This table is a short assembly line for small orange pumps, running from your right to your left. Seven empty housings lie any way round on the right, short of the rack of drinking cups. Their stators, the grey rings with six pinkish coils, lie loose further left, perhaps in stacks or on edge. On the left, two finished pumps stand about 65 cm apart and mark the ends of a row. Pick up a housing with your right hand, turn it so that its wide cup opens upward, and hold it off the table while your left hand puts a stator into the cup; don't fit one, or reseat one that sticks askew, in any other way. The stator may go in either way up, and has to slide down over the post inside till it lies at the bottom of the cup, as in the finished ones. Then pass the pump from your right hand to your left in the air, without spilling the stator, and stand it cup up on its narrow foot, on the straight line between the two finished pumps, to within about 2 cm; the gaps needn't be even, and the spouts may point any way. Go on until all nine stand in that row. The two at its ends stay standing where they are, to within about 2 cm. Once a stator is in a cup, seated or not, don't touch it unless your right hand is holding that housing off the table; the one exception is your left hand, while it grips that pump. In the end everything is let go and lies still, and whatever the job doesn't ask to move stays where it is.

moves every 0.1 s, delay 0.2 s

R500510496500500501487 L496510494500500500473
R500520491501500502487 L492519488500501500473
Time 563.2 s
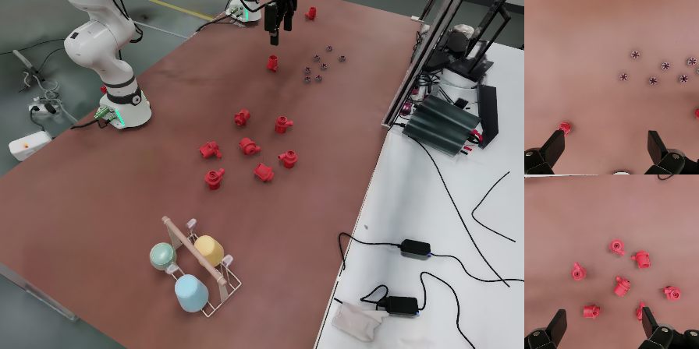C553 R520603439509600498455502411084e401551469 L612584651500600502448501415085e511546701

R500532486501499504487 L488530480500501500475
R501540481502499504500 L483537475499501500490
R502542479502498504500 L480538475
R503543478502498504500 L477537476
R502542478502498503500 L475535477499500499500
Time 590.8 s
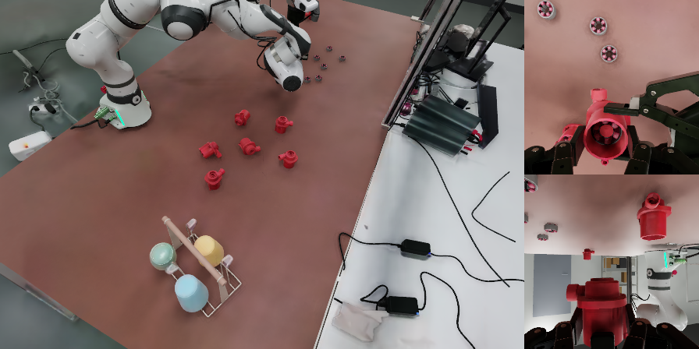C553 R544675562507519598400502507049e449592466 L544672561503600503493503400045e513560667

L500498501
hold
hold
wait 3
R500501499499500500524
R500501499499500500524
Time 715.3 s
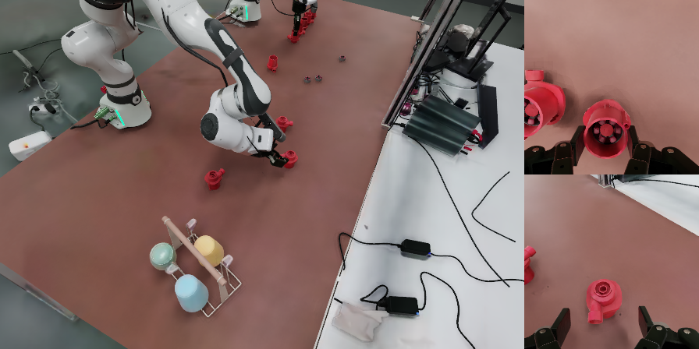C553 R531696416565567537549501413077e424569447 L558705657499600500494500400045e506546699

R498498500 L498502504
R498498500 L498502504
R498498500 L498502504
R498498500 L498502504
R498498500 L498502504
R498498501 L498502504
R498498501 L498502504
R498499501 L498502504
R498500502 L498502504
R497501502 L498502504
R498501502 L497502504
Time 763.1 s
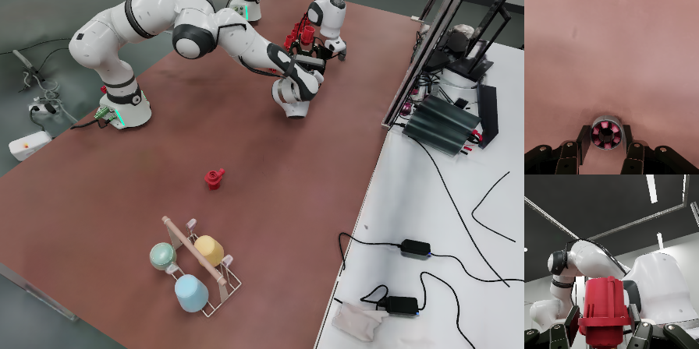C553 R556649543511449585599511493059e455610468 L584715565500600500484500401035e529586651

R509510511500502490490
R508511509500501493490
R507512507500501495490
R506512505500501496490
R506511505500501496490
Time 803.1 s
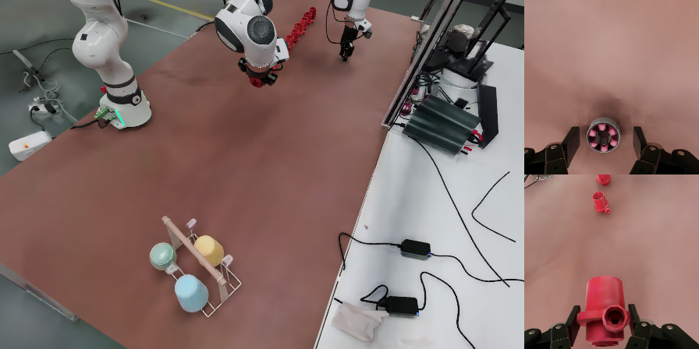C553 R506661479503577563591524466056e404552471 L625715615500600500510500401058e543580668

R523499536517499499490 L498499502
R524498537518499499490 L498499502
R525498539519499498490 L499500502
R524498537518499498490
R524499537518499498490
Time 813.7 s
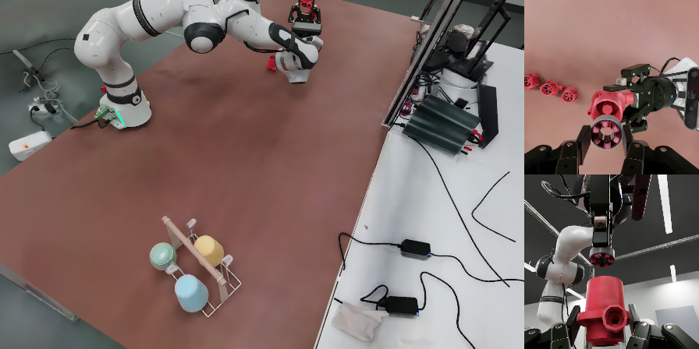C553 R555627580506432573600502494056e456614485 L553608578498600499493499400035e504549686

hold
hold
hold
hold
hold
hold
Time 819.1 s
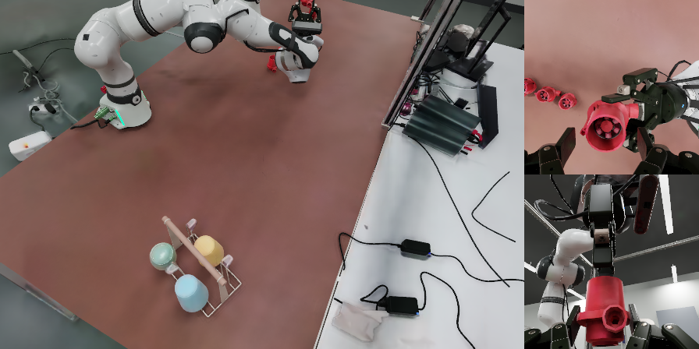C553 R555626580505432573600501495057e456614486 L554619578500600500493500400066e503548687

R500502499 L500499498
L500498498
L500498498
L500499498
L500503498
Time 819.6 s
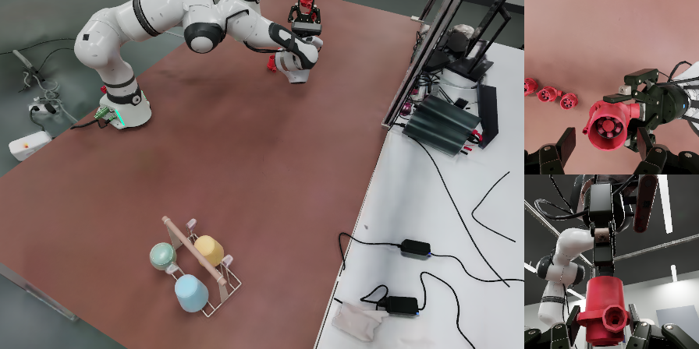C553 R555627580505432573600502495057e456614485 L554619579500600501493501400066e503548687

L500507499
L501510500
L501512500
L501515500
L501517500
L502516499
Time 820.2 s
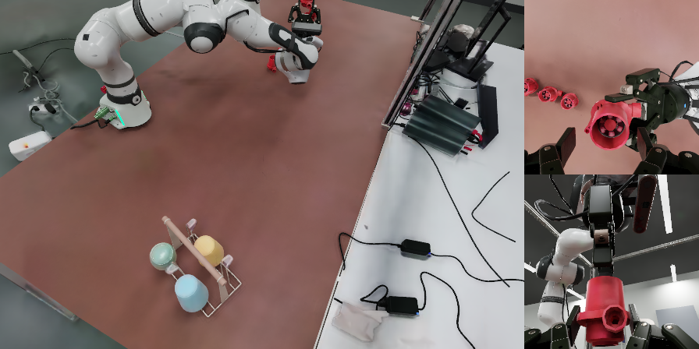C553 R555627580505432573600502494056e456614485 L554619579500600501493501400066e503548687

L502514498
L503511498
L503509498
L503508497
L503507497
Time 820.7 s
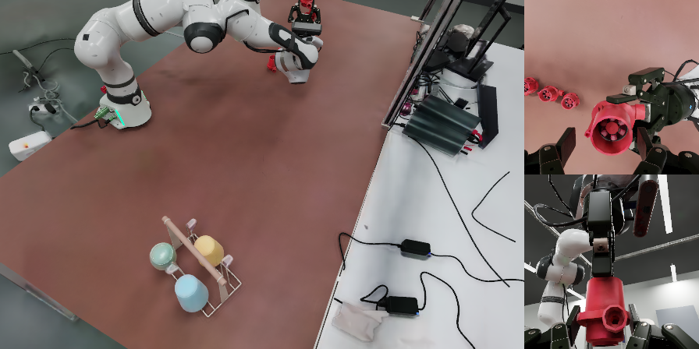C553 R555627580505432573600502495056e456614485 L554621579500600502493502400066e503548687

L503507497
L502507498
L502505499
L501503500500500500460
L501500500500500500460
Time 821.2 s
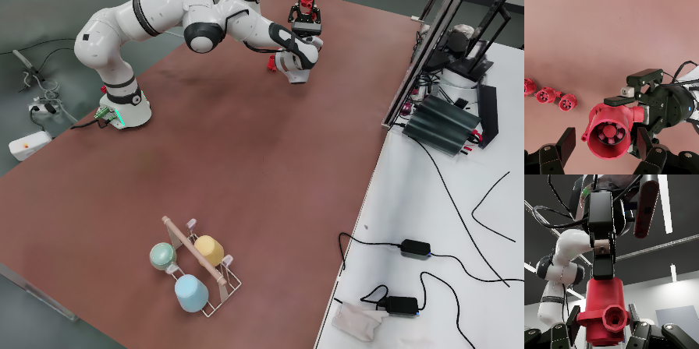C553 R555627580505432573600502494056e456614485 L554623579500600501493501400066e503548687

L501499500500500500460
L500499500500500500460
L500499500500500500460
L500499500500500500460
hold
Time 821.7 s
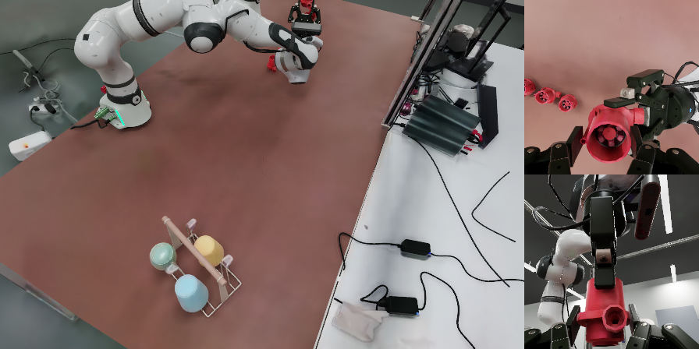C553 R555627580505432573600502494057e456614485 L554623579500600501493501400051e503548687

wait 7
R500500500500500500524
R500500500500500500524
R500500500500500500524
R500500500500500500520
R500501500500500500507
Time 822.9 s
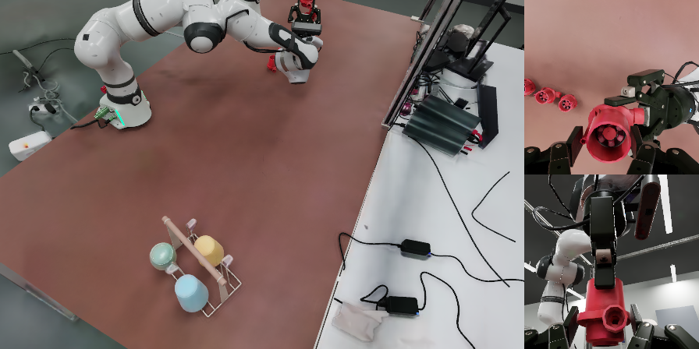C553 R555627580505432573600502494067e456614485 L554623579500600501493501400051e503548687

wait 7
R500501490
R499501480
R497500465 L500501510
R494499453 L500503519
R493498455 L500503523
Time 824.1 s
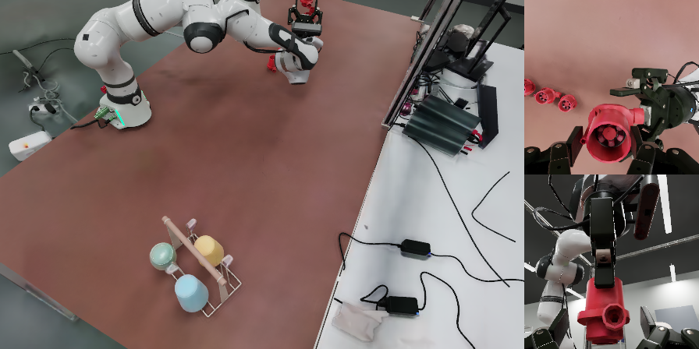C553 R555628578506432573600502494080e456613484 L555623579501600501493501400051e503548687

R489498457 L495515529
R485497461 L489526532
R482497464 L485535533
R481497468 L481542531
R481497472 L480545528
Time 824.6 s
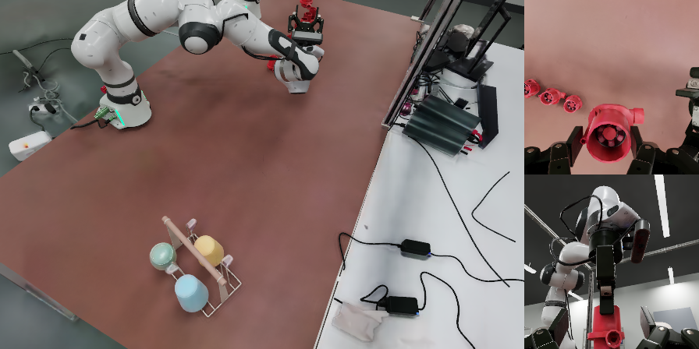C553 R554628563506432573600502493080e456609476 L555627584500600502493502400051e502547690

R482497474 L478546526
R485497481 L480536521
R486497484 L478536519
R487497486 L478536518
R488497486 L476540518497498500490
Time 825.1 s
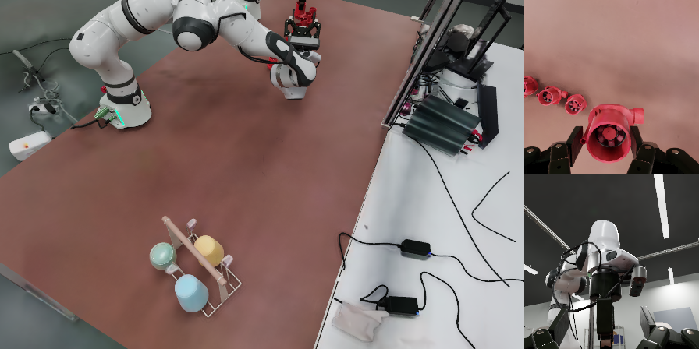C553 R550628553506432573600502493080e454604471 L550643591501600503492503400051e499546694

R489497487 L478533517497498500490
R492497490 L477534517498497501490
R493496493 L477535518498497501490
R494496496 L475538518497496501490
R494497497 L478532516497496501490
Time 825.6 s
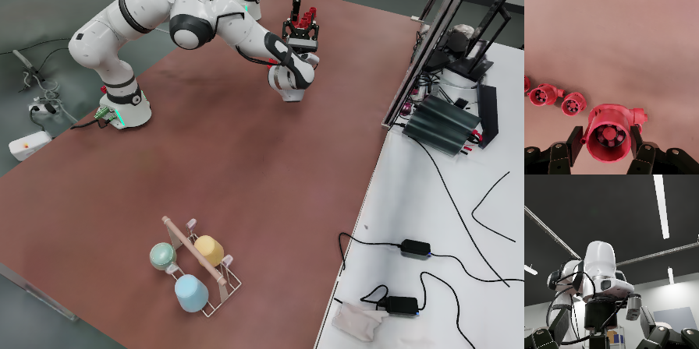C553 R548628549507432573600502493080e453602469 L546657594501600503490503401051e499546694

R494497497 L477535515498496501490
R495497497 L477537515498495501490
R496497497 L477542514498495501490
R497498497 L480537512498495501490
R498499498 L482541510498495502490
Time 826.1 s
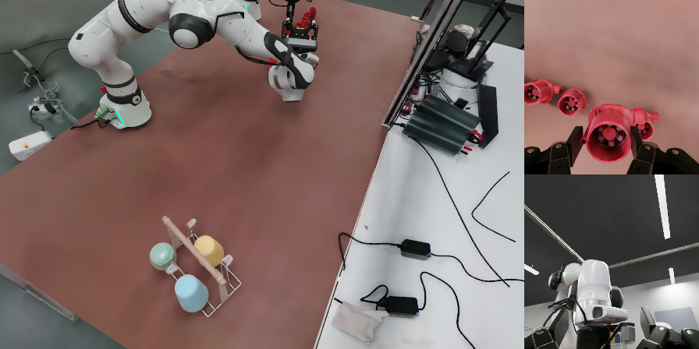C553 R547628549506432573600502494080e453602469 L541670598501600502489502401051e498546694

L484544508498495502490
L484549508499495502490
L485540507499495502490
L487540505499495502490
L489537504499495501490
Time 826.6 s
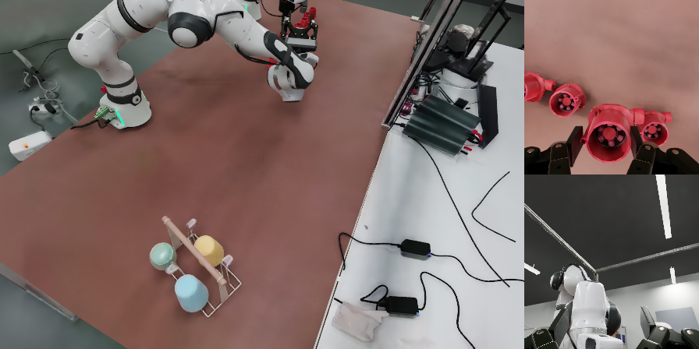C553 R546627548505432573600502494080e453601468 L537684602501600500489501401051e500547690

L491536504499495501490
L492529504500495501490
L493526504500496500490
L494522503500496500490
L495520503499496499490
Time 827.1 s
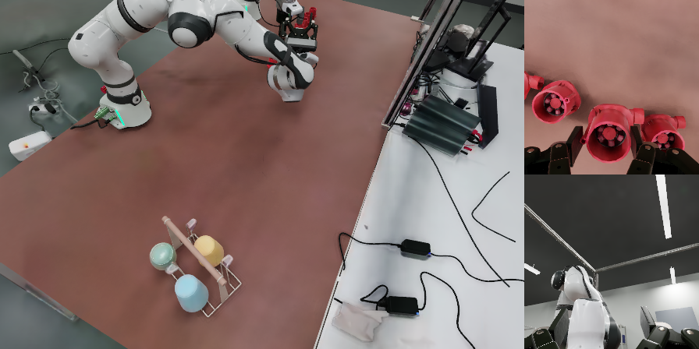C553 R546627548505432573600502494080e453601468 L535695602499600500489500401051e504550683

L496519503499496499490
L496517504500496499490
L496516505500496500490
L496515505500496500490
L497514504500496499490
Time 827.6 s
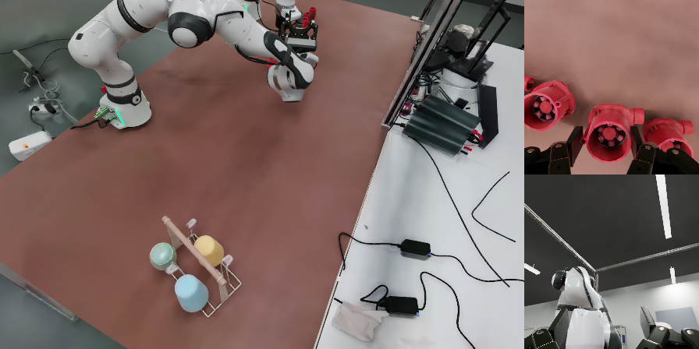C553 R546627548505432573600502494080e453601468 L534701602499600500489500401051e506552679

L497513504500496499490
L498510504500496499490
L498508503500496499490
L498505503500496499490
L499504503500495499490
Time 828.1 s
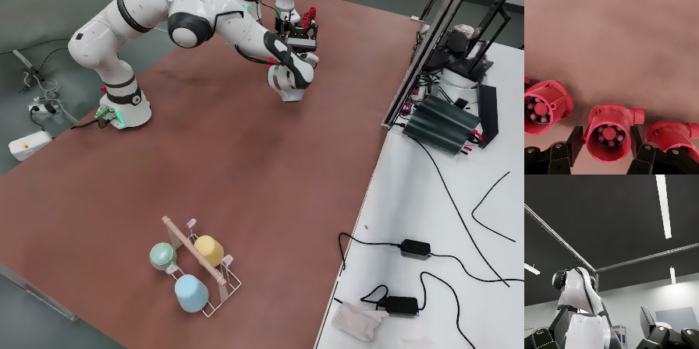C553 R546627548505432573600502494080e453601468 L534704602499600500489500401051e507553677

L499504503499495499490
L499504503499496499490
L499504504500497500490
L498504505
L499502504
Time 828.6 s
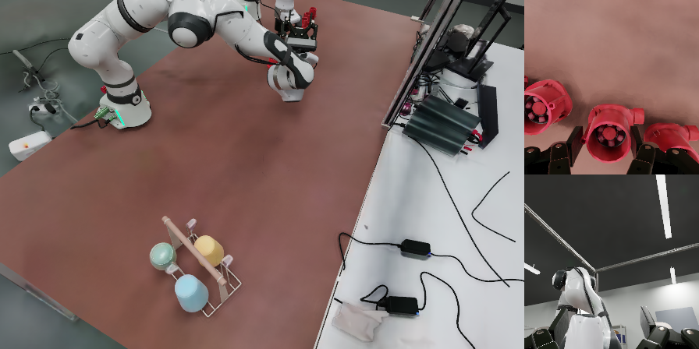C553 R546627549505432573600502494080e453601468 L534705602500600500491500400051e508553677

L499501502
L499500502
L499500502
L499500502500500500515
L499500502500500500515
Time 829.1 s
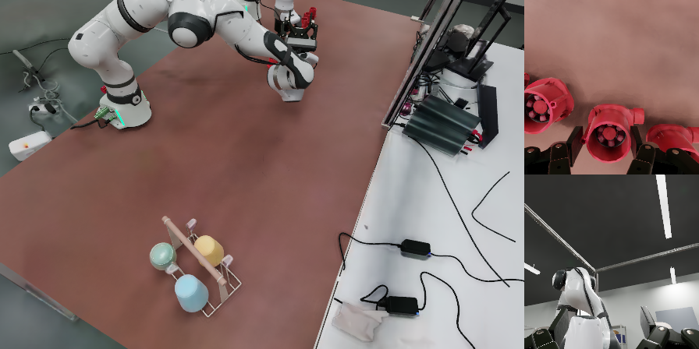C553 R546627549505432573600502494080e453601468 L533705602500600500493500400051e508553676

L499500502500500500515
L499500502500500500510
hold
hold
L501498499
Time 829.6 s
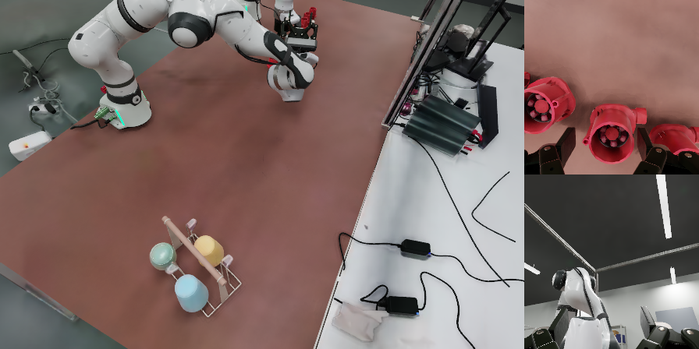C553 R546627549505432573600502494080e453601468 L533706603500600500493500400066e507553677

L501498499
L501498499
L501498499
L500498499
L500488499
L500479499
L500463499
L499449501
L498440502
L496437502
L494442503
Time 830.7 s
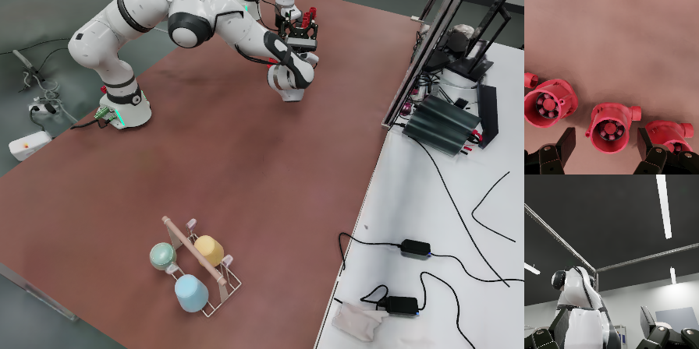C553 R546627549505432573600502494080e453601468 L534698602501600500493500400066e505551681

L493450503
L493461502500501503500
L493469501500502503500
L494481501500502503500
L494489500500502503500
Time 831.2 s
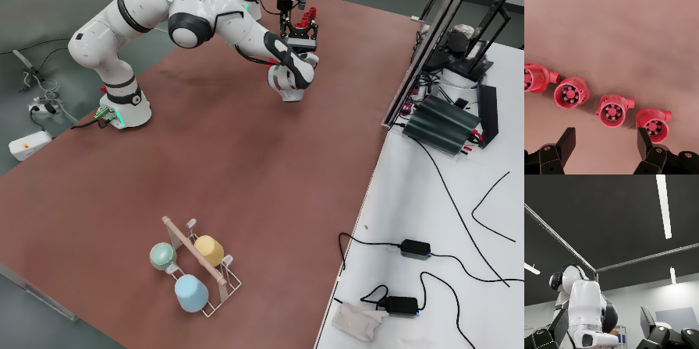C553 R546627549505432573600502494080e453601468 L535679603503600500495500400066e497546694

L493495500501502504500
L493497500501502504500
L493497500501502504500
L494497499500503504500
L496497499500502503500
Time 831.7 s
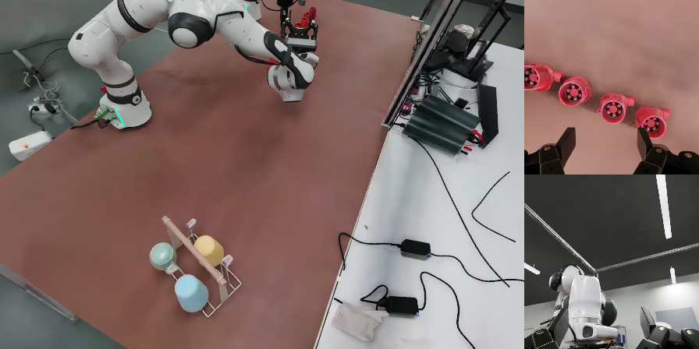C553 R546627549505432573600501494080e453601468 L535676603503600500495500400066e496545696

L499497500
L501498500
hold
hold
hold
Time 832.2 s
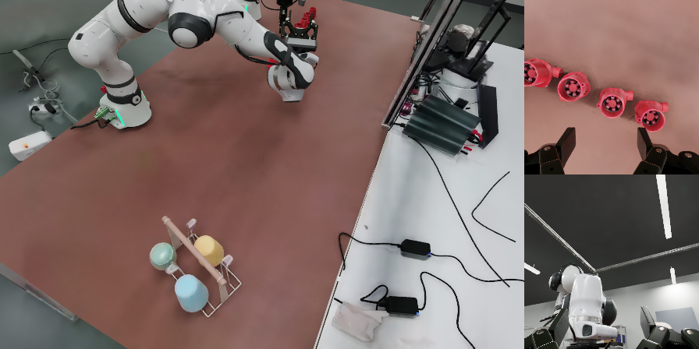C553 R546627549505432573600501494080e453601468 L533676603499600500493500400066e496545696

hold
hold
hold
hold
hold
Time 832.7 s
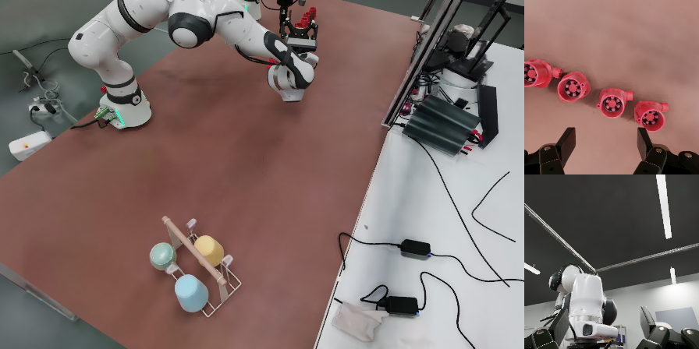C553 R546627549505432573600501494080e453601468 L533676603499600500493500400066e496545696

hold
hold
hold
hold
hold
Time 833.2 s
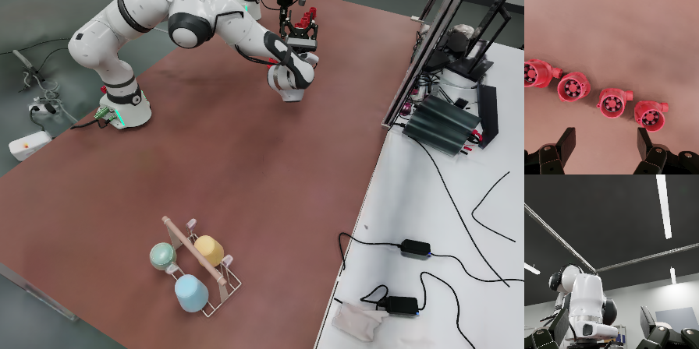C553 R546627549505432573600501494080e453601468 L533676603499600500493500400066e496545696

hold
hold
hold
hold
hold
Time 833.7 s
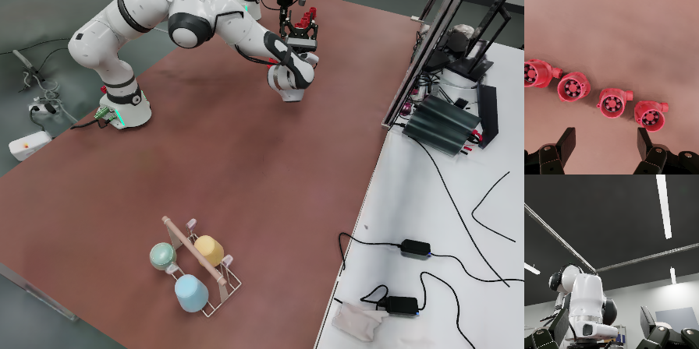C553 R546627549505432573600501494080e453601468 L533676603499600500493500400066e496545696

done
